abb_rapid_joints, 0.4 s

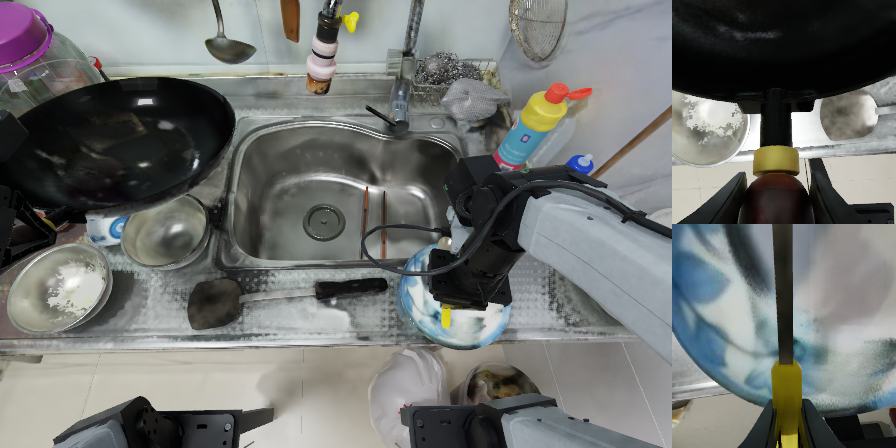R joints 8 81 49 -66 -4 18, 182 -192 258, -14 5 -99, -18 -98 -3, 12. L joints 21 68 86 -90 5 25, 203 292 463, 33 3 -94, -7 -100 -5, 32. Camera 54 -16 754, 47 -1 -88, -2 -100 0
T_ROB_R: MoveAbsJ [8.0,80.7,49.2,-66.1,-4.1,18.2], vmax, fine, tool0;
T_ROB_R: g_MoveTo 12.0;
T_ROB_L: MoveAbsJ [21.1,67.9,86.0,-89.5,5.4,24.6], vmax, fine, tool0;
T_ROB_L: g_MoveTo 31.5;

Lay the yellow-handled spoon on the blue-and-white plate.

T_ROB_R: MoveAbsJ [7.1,82.9,41.7,-56.6,-2.5,16.5], vmax, fine, tool0;
T_ROB_R: g_MoveTo 0.0;
T_ROB_L: g_MoveTo 0.0;
